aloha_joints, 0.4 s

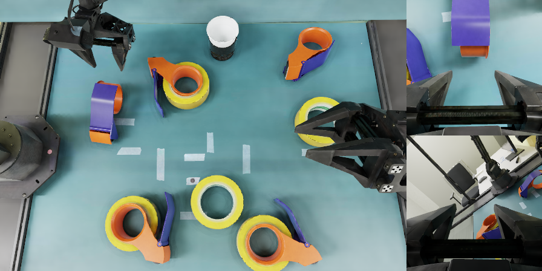R joints 16 -40 64 36 -30 8, -35 -139 302, 1 100 1, 77 0 -64, 54. L joints 50 10 21 -11 79 153, 210 251 97, -38 6 -92, 13 99 1, 62. Camera -135 -4 679, 28 4 -96, 1 -100 -4
[0.875, 0.168, 0.363, -0.200, 1.384, 2.672, 0.99, 0.275, -0.690, 1.116, 0.633, -0.520, 0.131, 0.87]

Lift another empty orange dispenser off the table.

[0.861, 0.177, 0.495, -0.235, 1.231, 2.729, 1.00, 0.275, -0.690, 1.116, 0.633, -0.520, 0.131, 0.88]
